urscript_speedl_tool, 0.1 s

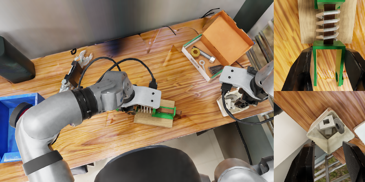R 288 602 176, -3 100 -1, 47 2 88, 37. L -7 648 168, 23 97 -4, -16 0 -99, 38. Camera 698, 0 95 31, 100 0 0

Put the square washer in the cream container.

speedl(in_tool([0.046, -0.043, 0.025, 0.07, 0.13, -0.14]), a=5) # right
rq_move(140) # right
speedl(in_tool([0.000, 0.000, 0.000, 0.00, 0.00, 0.00]), a=5) # left
rq_move(255) # left
